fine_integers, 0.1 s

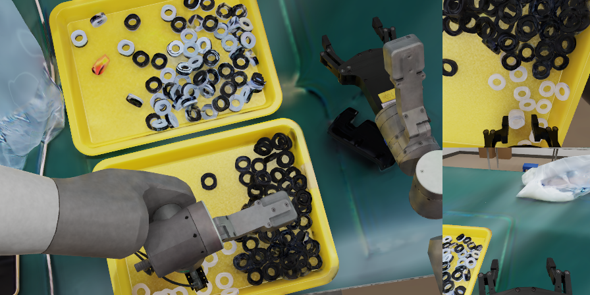R 465 -245 141, 95 11 -28, 12 -99 3, 70. L 218 53 43, 0 0 -100, -98 -21 0, 33. Camera 122 27 1098, 23 -5 -97, -22 -97 0
46526,-24491,14105,-24673,-1781,-18514,7000,21842,5269,4307,24402,-19750,-69,3322

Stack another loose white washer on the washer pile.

46526,-24491,14105,-24673,-1781,-18514,7000,21897,3972,4400,25005,-18975,-58,3236
